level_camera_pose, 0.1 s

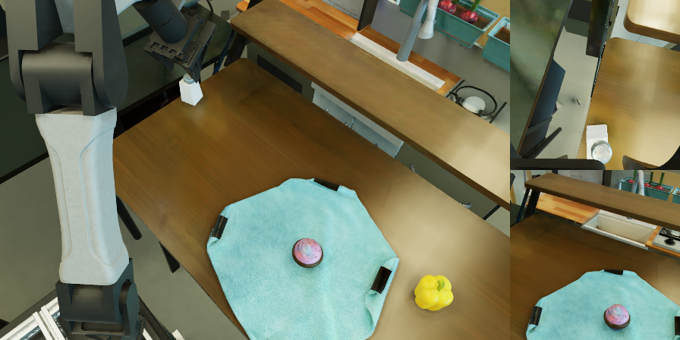R -148 537 597, 23 91 35, 85 -2 -53, 64. Camera 619, 0 83 55, 100 0 0
R463634399523591535585498447064

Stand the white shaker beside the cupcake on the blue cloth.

R464641398522591535586498449064
